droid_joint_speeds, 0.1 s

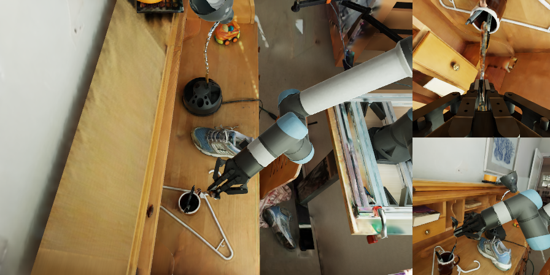R joints -177 -63 110 -192 -62 -225, 680 289 243, 69 51 -52, -72 58 -38, 6. Camera 690 519 1049, 3 -44 -90, -100 -7 1

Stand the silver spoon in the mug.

[0.00, 0.00, -0.01, 0.02, -0.01, 0.02, 1.00]
